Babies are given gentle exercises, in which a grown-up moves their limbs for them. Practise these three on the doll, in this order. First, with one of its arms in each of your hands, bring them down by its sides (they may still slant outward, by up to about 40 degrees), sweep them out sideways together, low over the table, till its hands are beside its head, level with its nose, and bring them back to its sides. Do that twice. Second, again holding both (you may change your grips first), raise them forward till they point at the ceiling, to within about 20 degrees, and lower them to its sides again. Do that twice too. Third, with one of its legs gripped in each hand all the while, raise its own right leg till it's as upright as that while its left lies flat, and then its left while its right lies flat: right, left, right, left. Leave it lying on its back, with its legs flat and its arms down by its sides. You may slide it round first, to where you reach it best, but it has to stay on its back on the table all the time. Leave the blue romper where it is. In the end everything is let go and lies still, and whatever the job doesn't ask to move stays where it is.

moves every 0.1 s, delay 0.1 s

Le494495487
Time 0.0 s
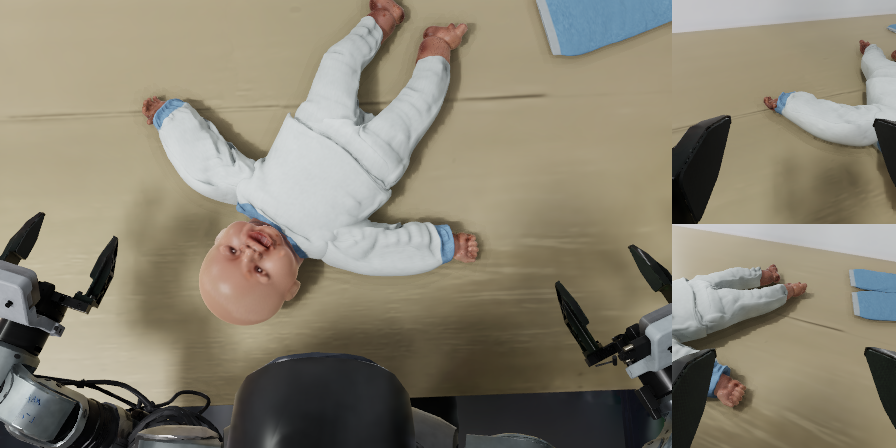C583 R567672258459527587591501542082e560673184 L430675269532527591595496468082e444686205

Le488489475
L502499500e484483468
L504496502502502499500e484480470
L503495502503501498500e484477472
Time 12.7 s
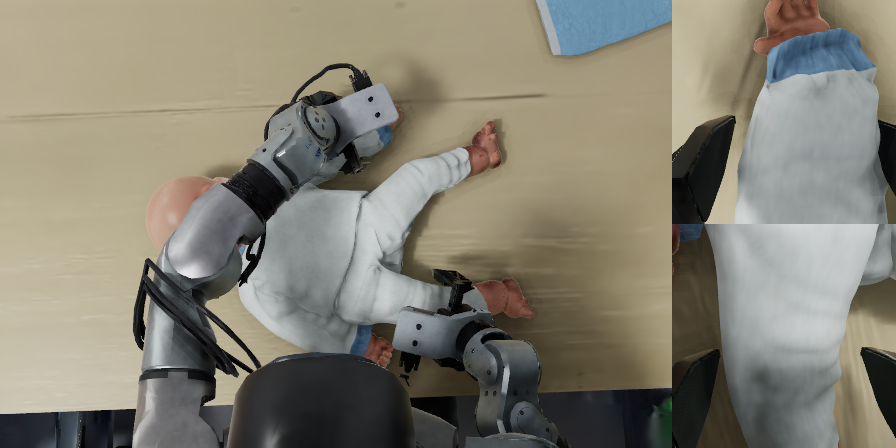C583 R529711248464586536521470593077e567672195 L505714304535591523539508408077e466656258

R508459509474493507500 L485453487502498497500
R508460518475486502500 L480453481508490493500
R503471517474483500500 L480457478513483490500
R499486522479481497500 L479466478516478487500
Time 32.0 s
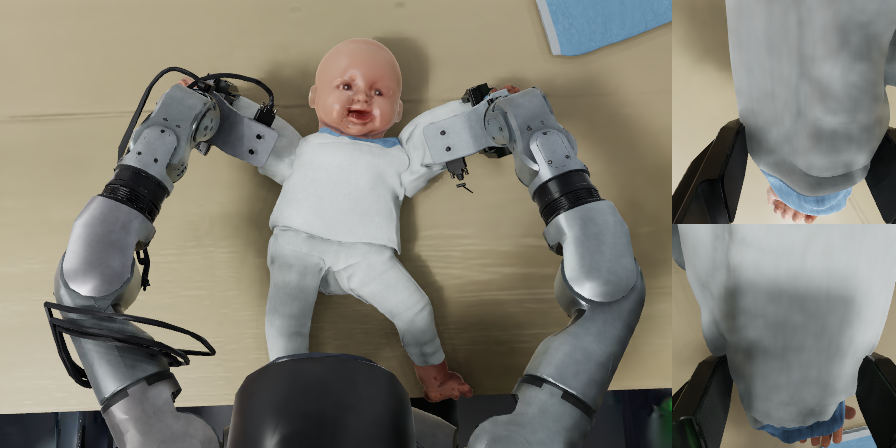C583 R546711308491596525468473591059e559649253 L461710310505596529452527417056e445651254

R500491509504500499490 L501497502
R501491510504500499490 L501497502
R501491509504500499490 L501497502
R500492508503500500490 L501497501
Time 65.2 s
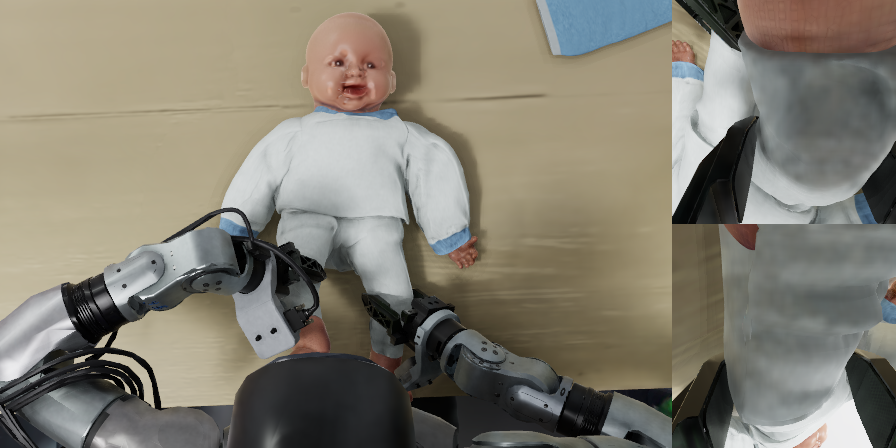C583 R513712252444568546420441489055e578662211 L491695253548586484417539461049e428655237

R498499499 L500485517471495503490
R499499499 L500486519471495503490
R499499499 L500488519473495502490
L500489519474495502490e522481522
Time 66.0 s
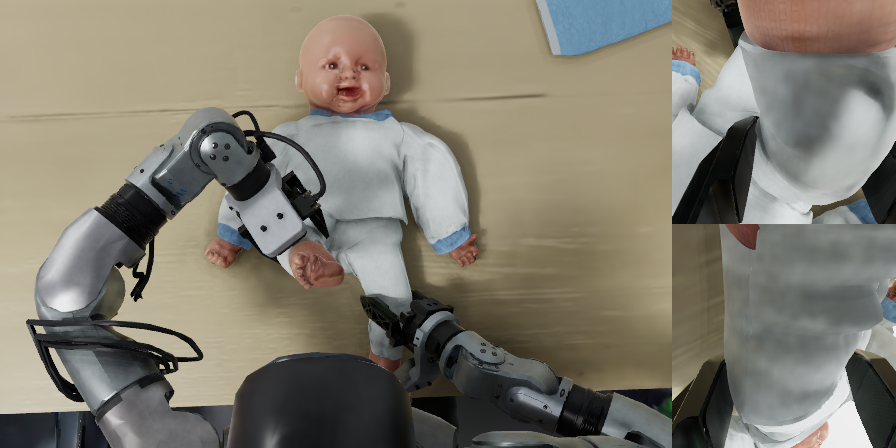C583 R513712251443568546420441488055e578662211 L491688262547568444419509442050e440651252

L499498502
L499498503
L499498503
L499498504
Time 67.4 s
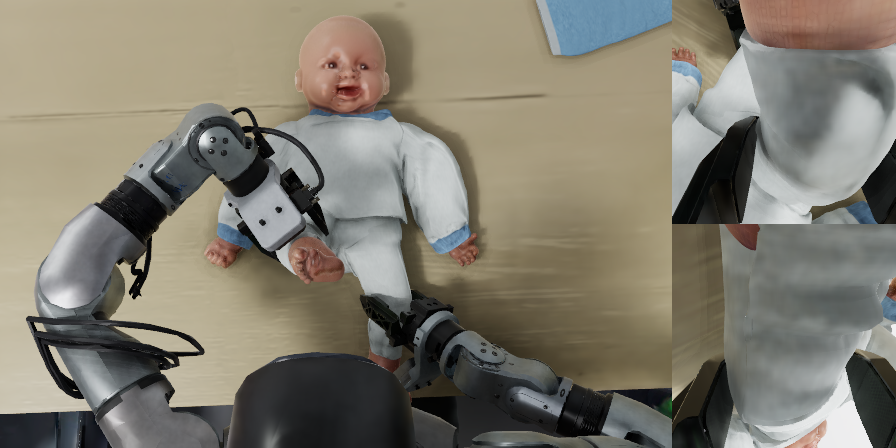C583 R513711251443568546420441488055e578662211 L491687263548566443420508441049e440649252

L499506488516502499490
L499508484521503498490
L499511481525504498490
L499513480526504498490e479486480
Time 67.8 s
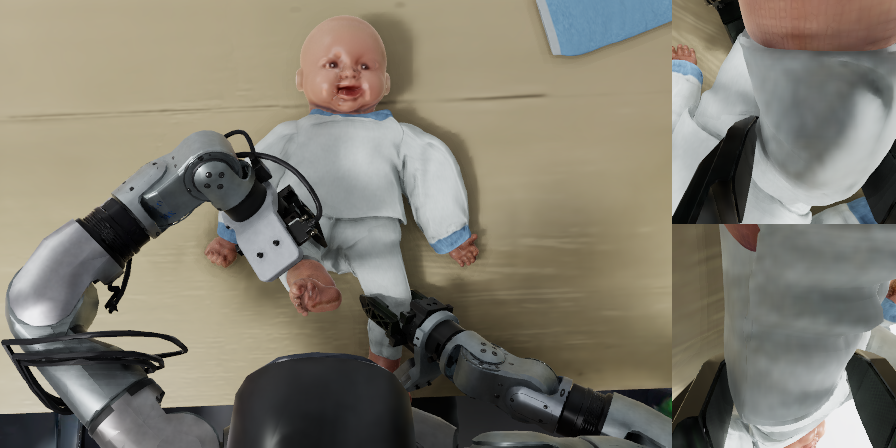C583 R513711251443568546420441488055e578662211 L491689259548576456419520445049e435646248

L499515481526504498490
L499516482525504498490
L499517483525504497490
L498519484525504497490
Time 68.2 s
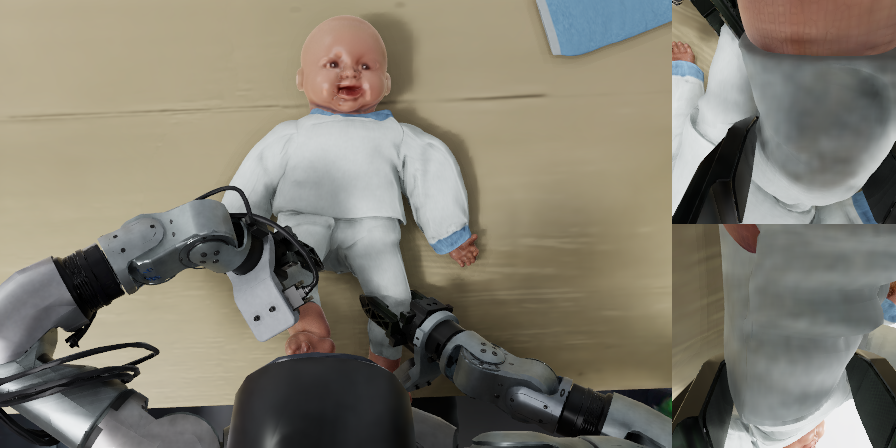C583 R513711251442568546421441488055e578662211 L490693253548585480417537457049e428642240

L498520486525504497490
L498520487525504497490
L498520490526504496490
L498520492526504496490
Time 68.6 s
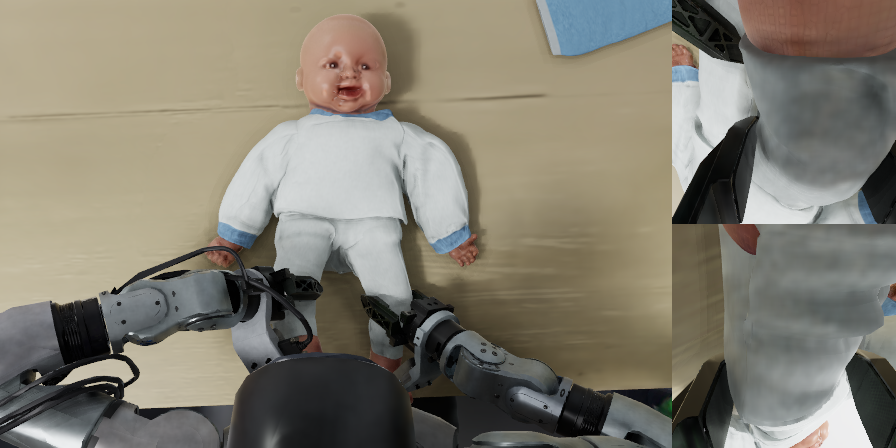C583 R513712251443568546420441489055e578662211 L489699249550586506417550474049e424643233

L498520494526503495490
L498520494525503495490
R499500500 L497519495525503495490
L497519497524504495490e497526481
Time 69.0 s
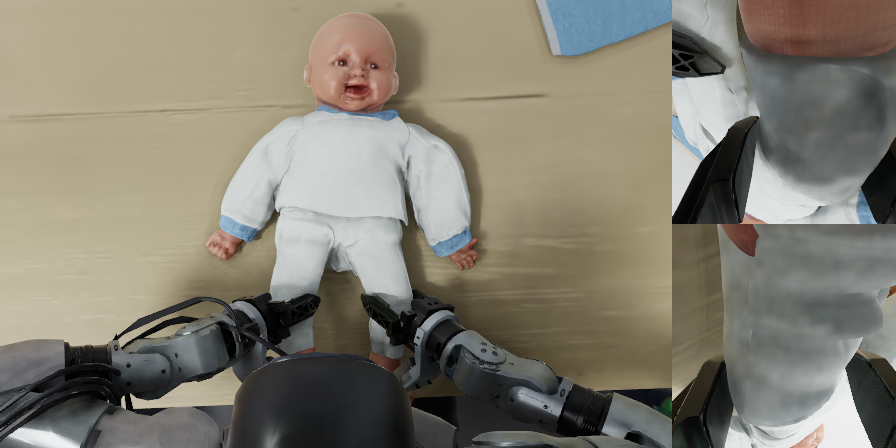C583 R513711251443568546420441489055e578662211 L488707248554578531419559495049e422649227

L498515498520504496490e498522483
L498512499517503497490
R499497500495501500490 L499507498509502499490
R499493500490501499490 L499503496504501499490
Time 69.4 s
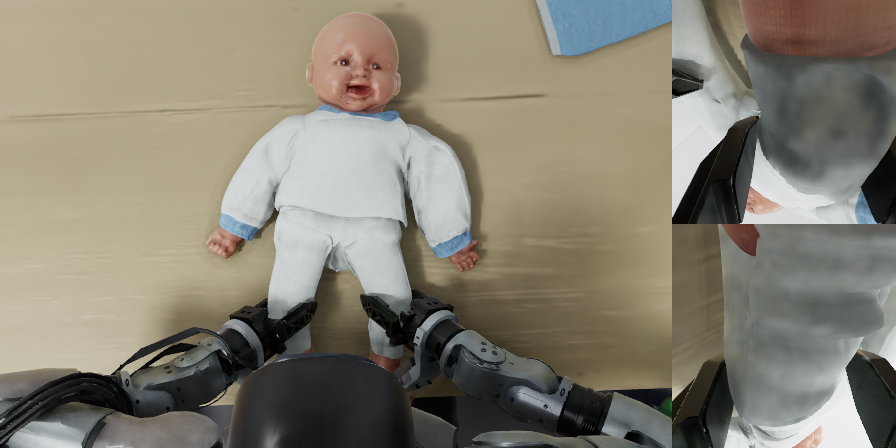C583 R513711251443568546420441489055e578662211 L488712249558567547421561511049e422656223

R499488499482502497490 L501501494
R499485499478502496490 L502501492
R499484499474503496490 L502501492497501499490
R499483499472503497490 L502501491497502499490
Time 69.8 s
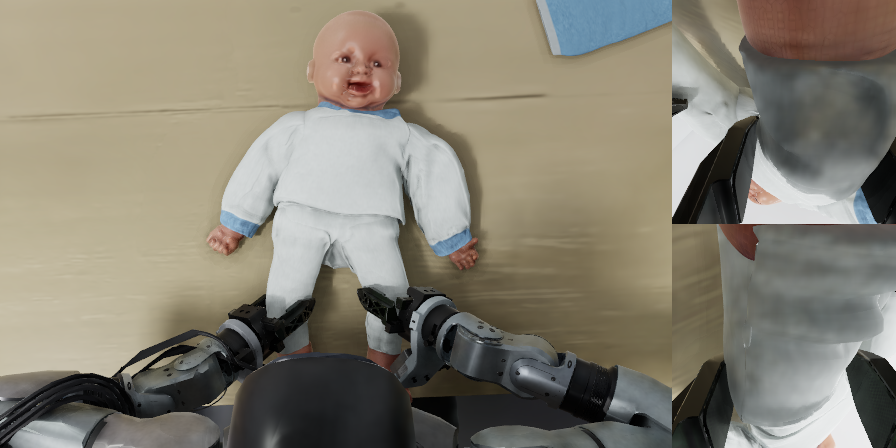C583 R512707252446578533418442502055e579660218 L487712250557565550421560513049e422657222

R499483500472503498490 L502501491497502499490
R498483502471503498490 L502501493497501499490
R497483504471504499490 L501501495
R497483505471504500490 L500501497
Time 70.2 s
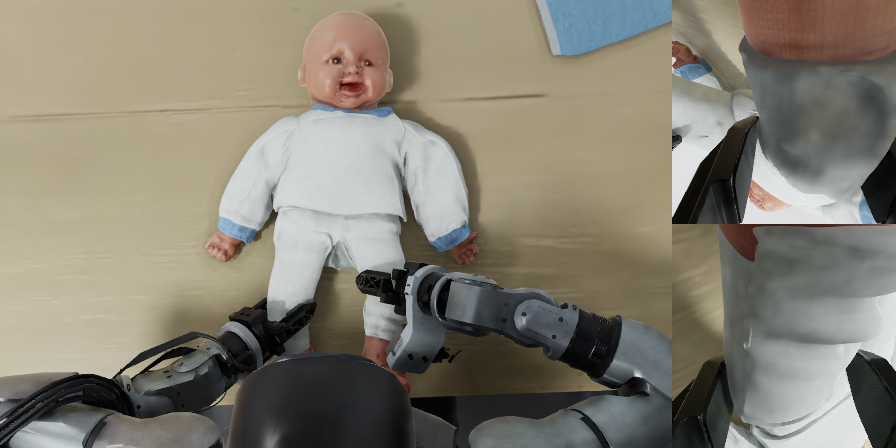C583 R512701254452587509416451522055e576657230 L487712249558565548422561513049e422657222

R497484507471504500490 L501500498
R497484508471504500490
R497485510472504501490
R498485512472504501490
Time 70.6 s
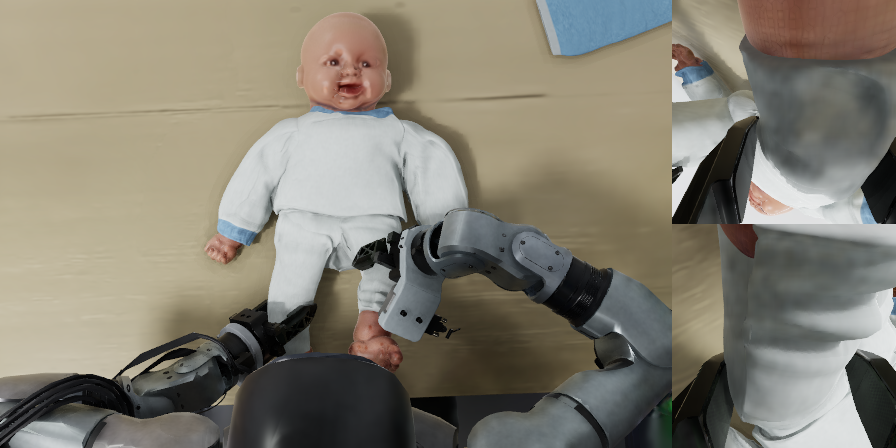C583 R511696257454587482416464541055e571656239 L488712248559565548422561513049e422657222

R498485514472504501490
R498486516472504501490
R499487516474504502490e478484526
R500489517477504502490
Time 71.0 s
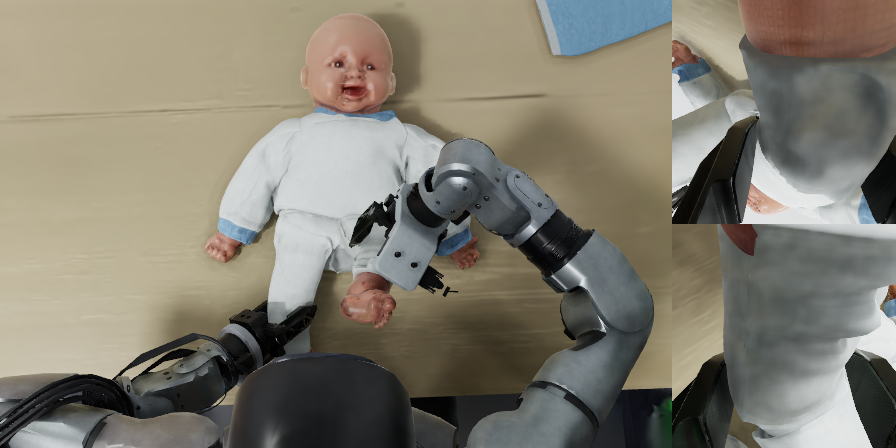C583 R510692261454577456418481554055e563655247 L488712248559566547422561512049e422657222

R500491513483503502490
R499494509488503502490
R499496505494502502490
R498496504
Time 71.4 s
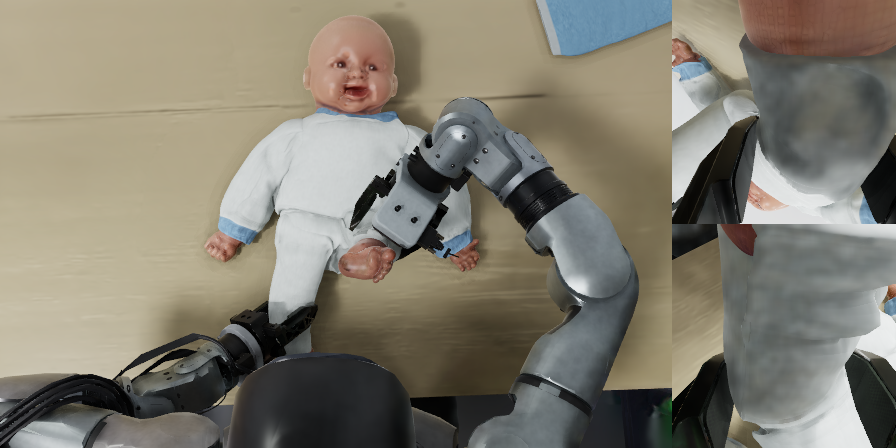C583 R510690265452567443419492559055e557648254 L488712248559565547422562512049e422657222

R498496503
R498495504
R498495504
R498495504
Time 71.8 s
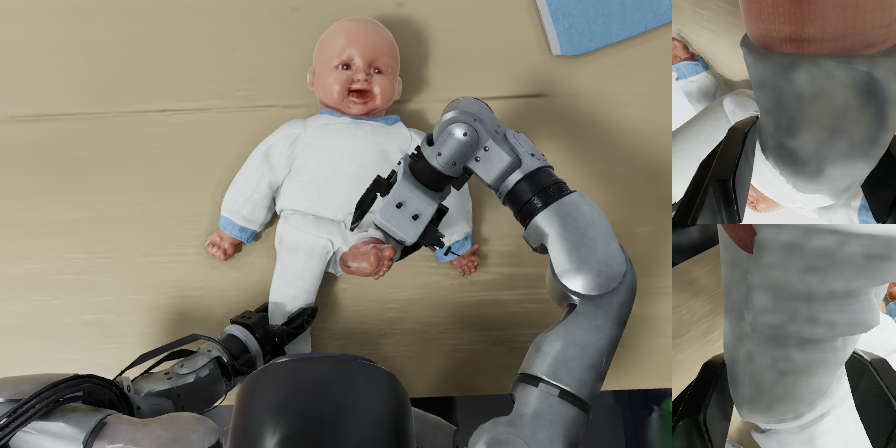C583 R510691265451565442420493559055e556648254 L488712247559566547422561512049e422657222

R498496504
R498497503
R498497503
R498497502
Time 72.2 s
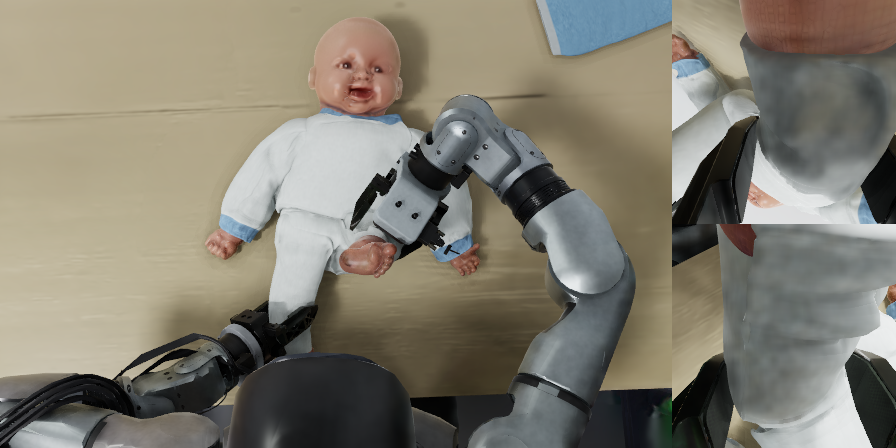C583 R510690265452566442419493559055e556647255 L488712248559565547422562512049e422657222

R498498502
R498498502
R499498501
R499498501
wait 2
R499500498505499501490
R499501495509499500490
R499505489516497500490
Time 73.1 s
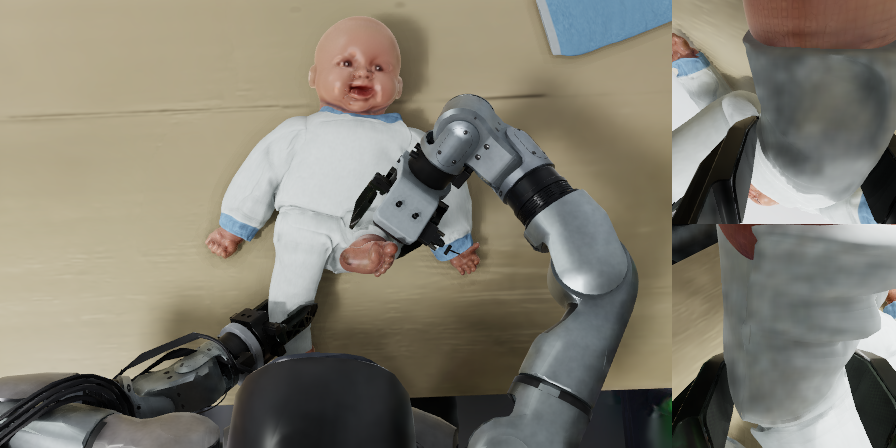C583 R510690265451567444420491559055e557646254 L488712248559565548422561513049e422657222

R500508485520497499490
R500511483524496499490
R500514482525495499490
R500516483526495499490
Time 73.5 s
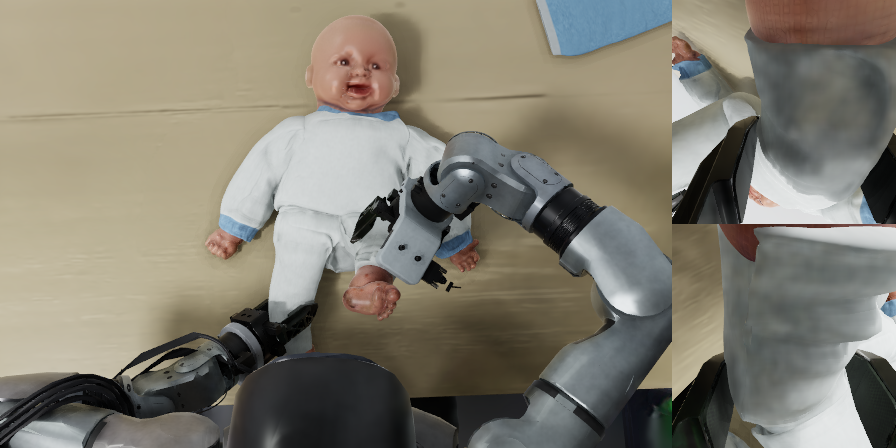C583 R510691261452578461419476553055e565641250 L488712248559565548422561513049e422657222

R501517484526495499490
R501518485526496500490
R502518486526496500490
R502519488526496500490
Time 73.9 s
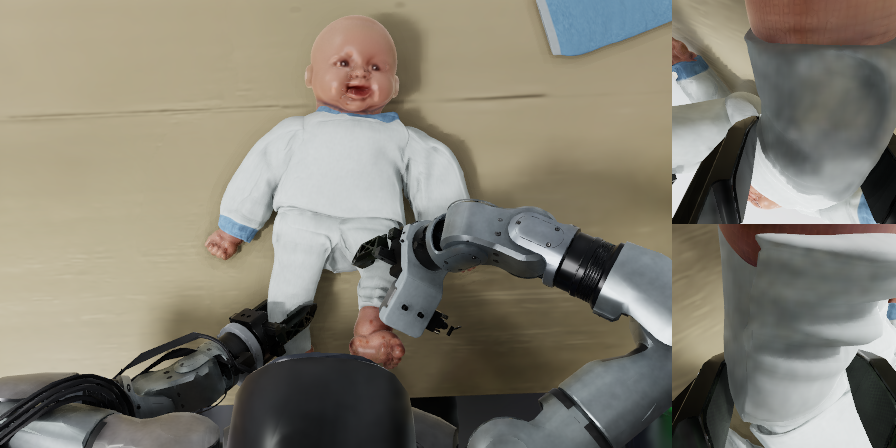C583 R511695256452586484417461539055e571638243 L487712248558566548421561513049e422657222

R503519489527496500490
R503520491527497501490
R503520492527497501490
R504520494527497501490
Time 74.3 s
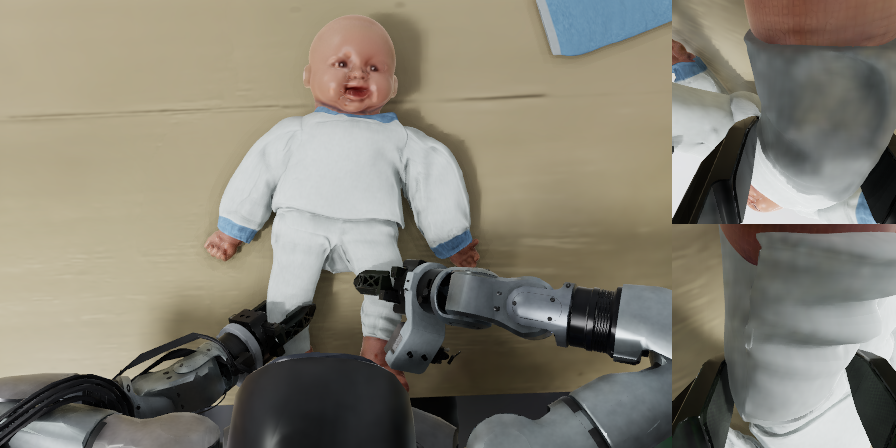C583 R511701252449586509417448521055e575641237 L487713248558566547421560512049e422657222

R504519496527497501490
R504519497527497502490
R504518496526497502490
R504515496521498501490
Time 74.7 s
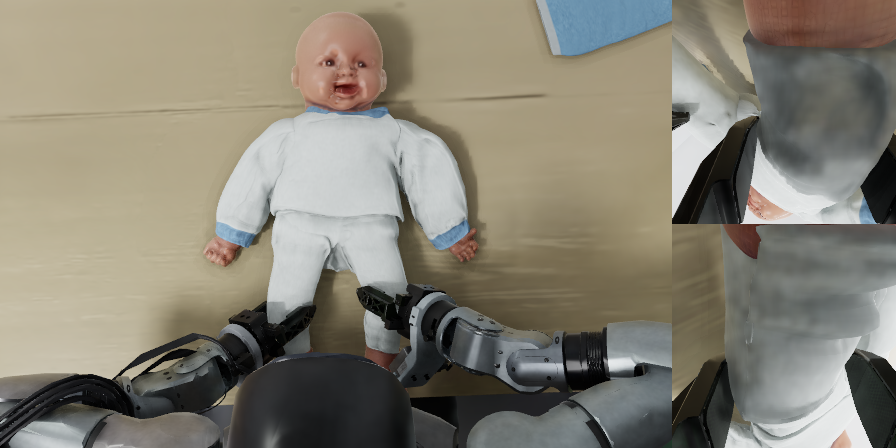C583 R512708252445576533419441501055e577649232 L487713248558566547421561512049e422657222

R503512497517498501490
R503508496510499500490 L501496500496500501490
R501505494504499499490 L501492499491499502490
R500502492 L501486499483498504490
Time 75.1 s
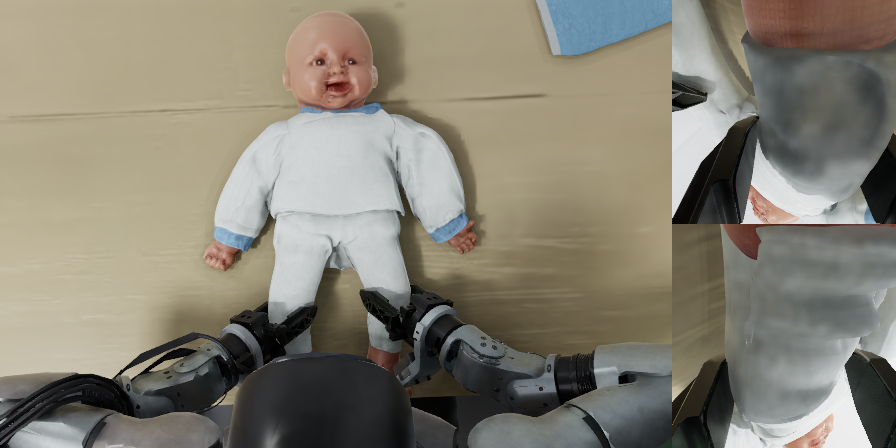C583 R513711253443568547420441488055e577655229 L488712247559567545422561510049e422656223

R499502491 L501482500478497505490
R499502490 L502480500475497506490
R500503490 L503480499473497505490
R499503491 L504480500472497505490
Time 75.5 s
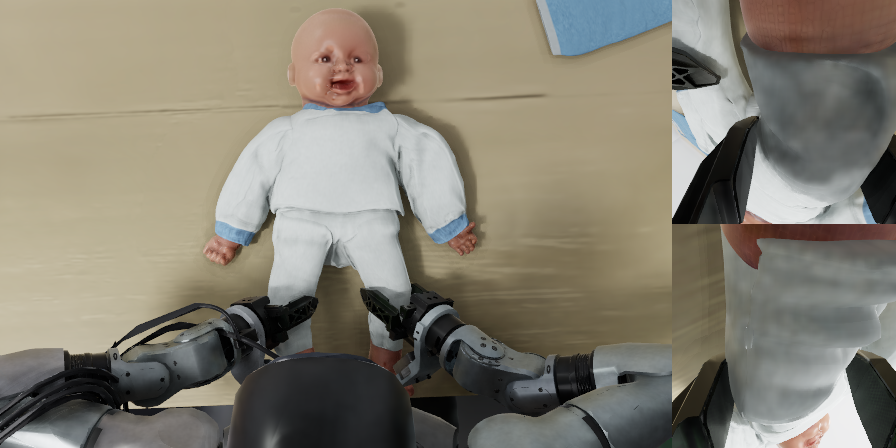C583 R513711253443567548420441488055e577655229 L488706249554579529418557493049e422649227

R499502492 L504480501471497504490
R499502494 L503481504471497504490
R499502495 L503481505471497504490
R499501497 L503481508471496504490
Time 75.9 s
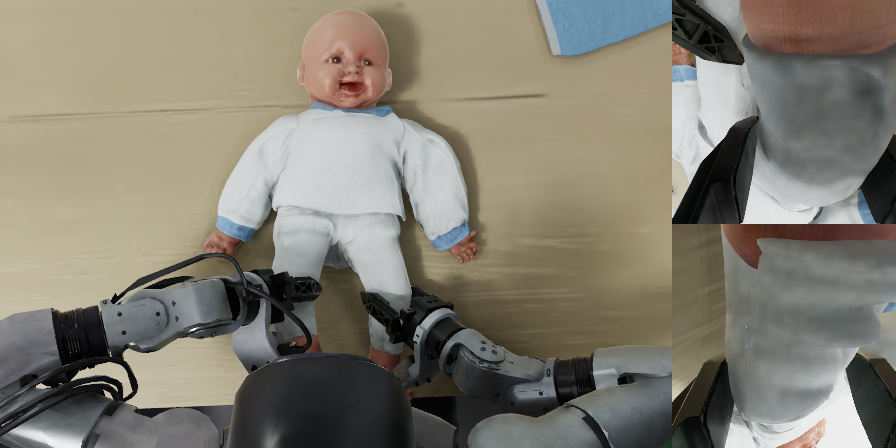C583 R513711252444568547420441488055e577656229 L489699251549587504417549473049e424644233

R499501497 L503481510471496503490e513508521
R499501498 L503482512471496503490e515511521
L502483514471496503490
L501483518472496503490
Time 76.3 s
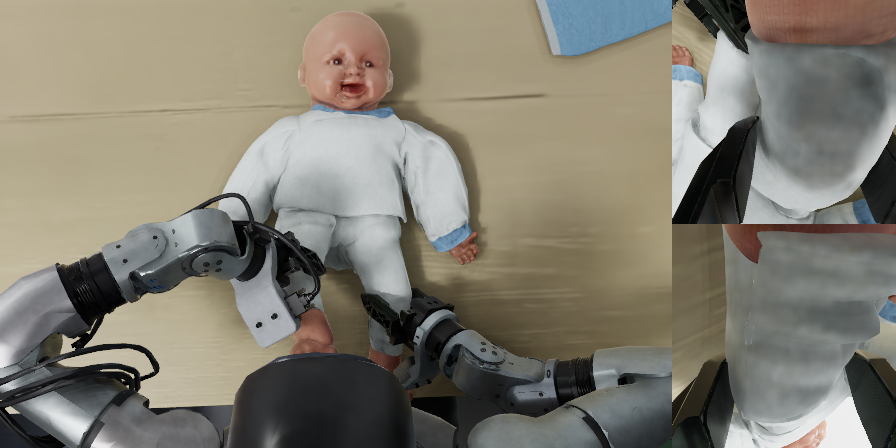C583 R513711252444568547420441488055e577656228 L491693254548585476417535456049e429646241

L501484520472495503490
L501487521474495502490
L500489521476495502490
L499492517483496502490
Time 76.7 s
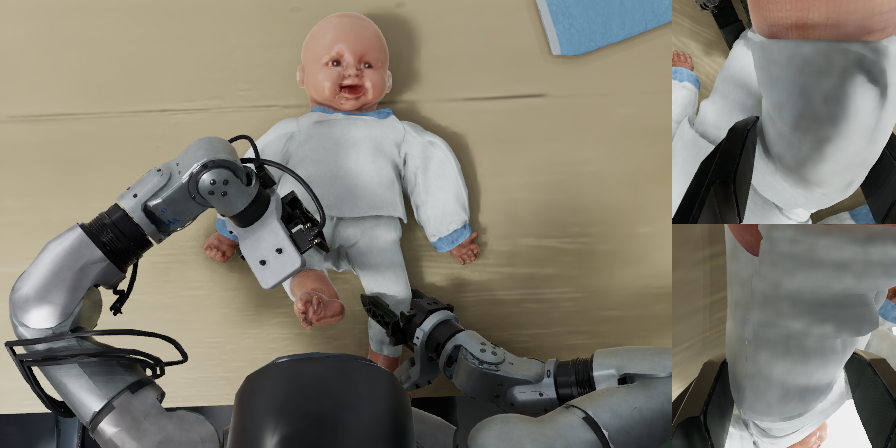C583 R513712251444568546420442488055e577656228 L492689259547573451418517446049e436649249

L499494513488496502490e514495510
L499496508495497501490e507492506
L498497506498498501490
L499498504
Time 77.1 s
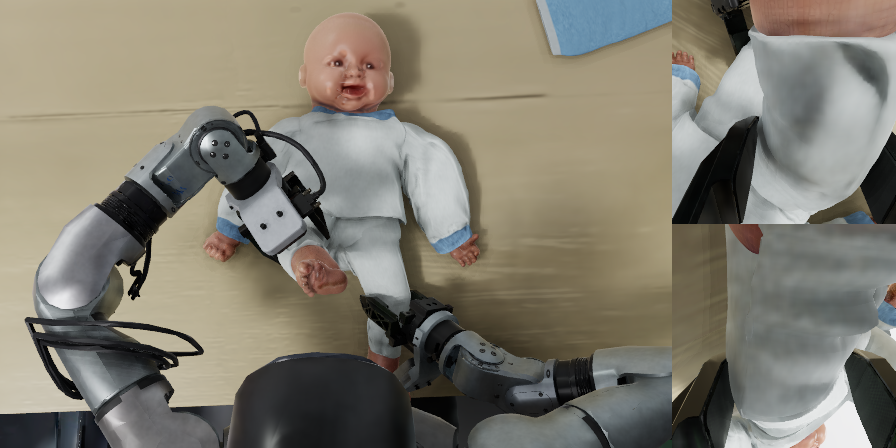C583 R513712251443568546420442488055e577656228 L492687262548566442419509442049e441649252

L499498504
L499498504
L499498504
L499498504
L499498504
L499499500505499501490
L499500497509500500490
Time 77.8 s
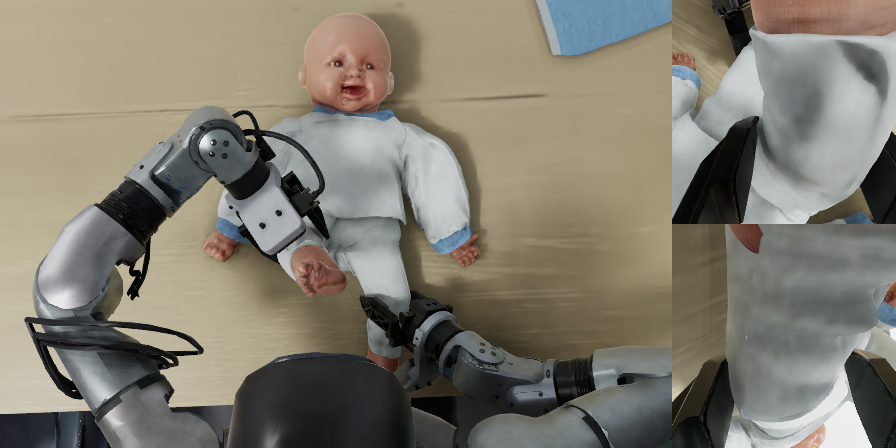C583 R513712251443568546420441488055e577656228 L492687262549566443419509442049e440649252

L498504492517501500490
L498506488522502500490
L497508486525503500490
L497510485526503500490
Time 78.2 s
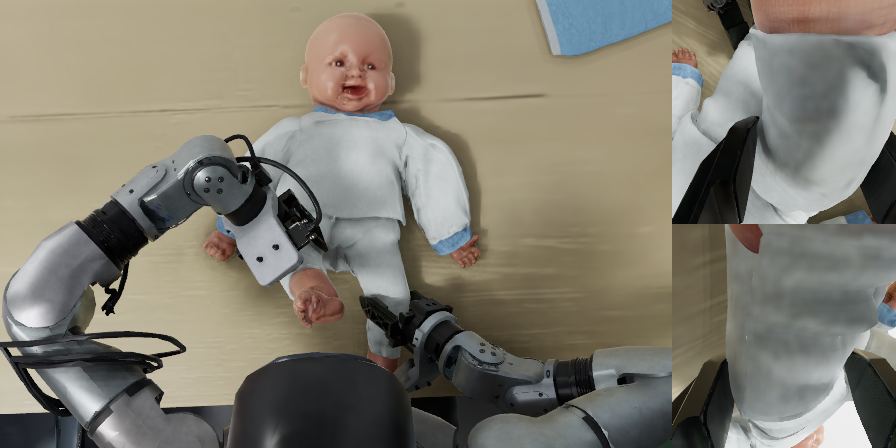C583 R513712251443568545420441488055e577656228 L491689258549575455419521445049e435646247

L498512486527504499490
R502500501 L498513487528504499490
R502500501 L497514489528504498490
L497515490528503498490
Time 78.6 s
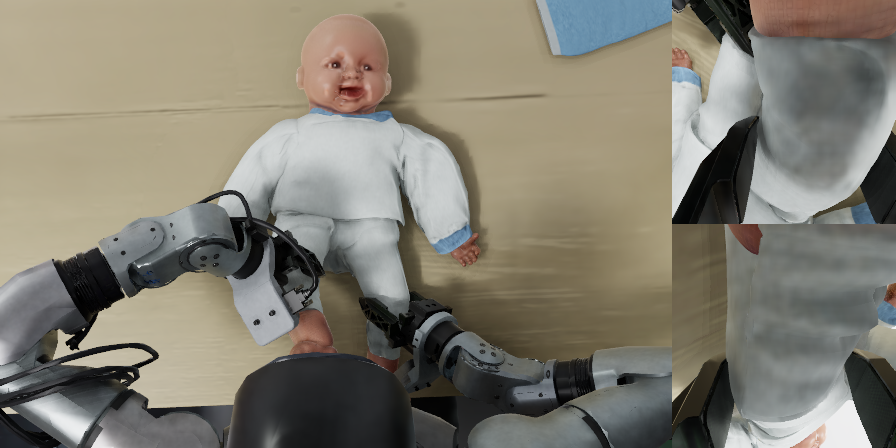C583 R512712251442568545420441488055e577656228 L490694252549585479418537457049e428643240

L497516492528503497490
L497517494528503497490
L497518497528503497490
L497517499528503497490
